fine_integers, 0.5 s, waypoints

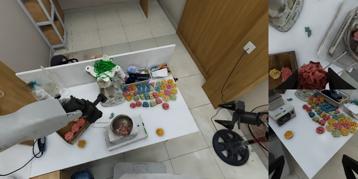R 395 -386 295, 39 73 -56, 88 -47 1, 89. L 403 256 267, 22 -20 -96, -71 -71 -1, 44. Base. Head 0 60. Camera 160 59 956, 50 0 -87, 0 -100 0
39504,-38573,29458,-20727,-12545,-10997,8903,40258,25552,26679,27805,-11532,4299,4412,0,0,0,0,10519

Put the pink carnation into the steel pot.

39512,-38573,29478,-20726,-12546,-10998,8904,34885,13115,26205,27902,-11879,3291,3806,0,0,-3,0,10530
